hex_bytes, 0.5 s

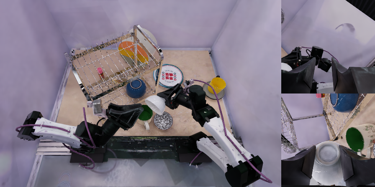R 115 728 387, -70 38 61, 35 92 -19, 52. L -8 538 243, 62 -49 61, 19 -66 -73, 35. Camera 955, 0 87 49, 100 0 0

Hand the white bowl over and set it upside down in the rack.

6D472099B87C876489E0397D98C85B73C88B7A8985
